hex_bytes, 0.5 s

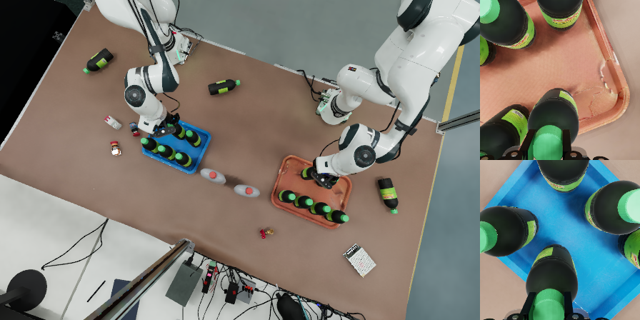R -331 993 343, 1 100 4, -94 3 -34, 29. L 384 989 112, -5 100 -3, -71 -1 70, 28. Camera 1193, 1 99 17, 100 -1 0

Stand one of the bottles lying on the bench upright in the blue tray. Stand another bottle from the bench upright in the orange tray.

8007FE86D8067FF7F4FF17F47FA8AD8008007F2FF2
